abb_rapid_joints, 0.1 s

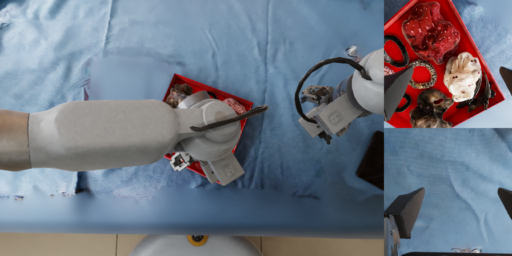R joints 33 37 -92 94 -1 -3 -59, 466 -285 132, 7 0 -100, 79 62 5, 81. L joints -20 -75 81 -94 0 21 70, 371 -1 100, -4 8 -100, -54 84 9, 97. Camera 293 -7 856, 19 2 -98, 1 -100 -2
T_ROB_R: MoveAbsJ [32.8,36.7,-91.8,94.3,-1.4,-2.6,-59.3], vmax, fine, tool0;
T_ROB_R: g_MoveTo 81.2;
T_ROB_L: MoveAbsJ [-20.3,-75.4,81.1,-94.1,0.4,20.9,69.9], vmax, fine, tool0;
T_ROB_L: g_MoveTo 97.0;

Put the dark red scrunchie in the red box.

T_ROB_R: g_MoveTo 81.8;
T_ROB_L: MoveAbsJ [-21.7,-72.3,81.1,-97.6,0.2,20.4,70.4], vmax, fine, tool0;
T_ROB_L: g_MoveTo 98.4;
